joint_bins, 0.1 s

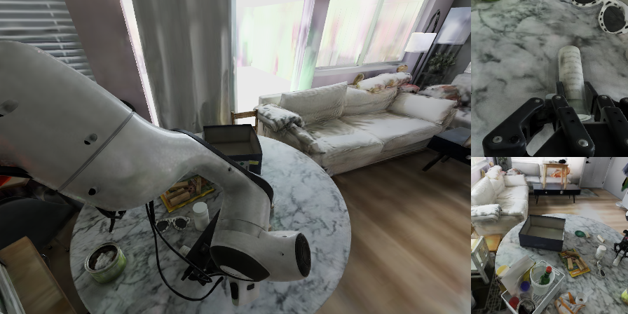R joints -45 44 -1 -97 28 99 20, 419 -269 23, -10 74 -67, 99 14 0, 29. Camera 239 -525 582, 68 47 -57, 57 -82 0

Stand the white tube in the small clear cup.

132 113 127 114 126 137 130 0
